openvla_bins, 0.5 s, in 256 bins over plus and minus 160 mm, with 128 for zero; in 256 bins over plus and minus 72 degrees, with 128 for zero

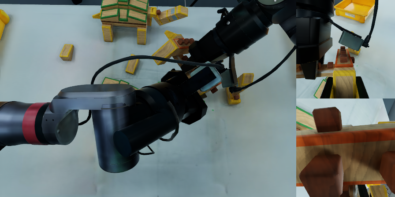R 116 -87 510, -59 45 67, -67 19 -72, 33. L 115 -18 444, 68 -24 69, 51 84 -21, 31. Camera 623, 1 -29 -96

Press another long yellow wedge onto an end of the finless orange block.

128 128 128 128 128 128 0 132 126 133 128 128 128 0
